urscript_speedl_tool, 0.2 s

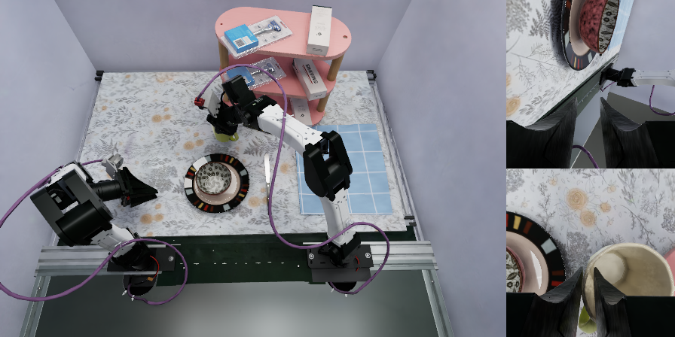R -101 842 578, -71 67 21, 20 -10 98, 11. L -289 869 361, 82 41 41, 36 -91 20, 24. Camera 970, 2 89 46, 100 -2 0

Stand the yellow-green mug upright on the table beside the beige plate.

speedl(in_tool([-0.013, 0.008, 0.081, 0.05, 0.04, -0.06]), a=5) # right
rq_move(255) # right
speedl(in_tool([0.000, 0.000, 0.000, 0.00, 0.00, 0.00]), a=5) # left
rq_move(188) # left
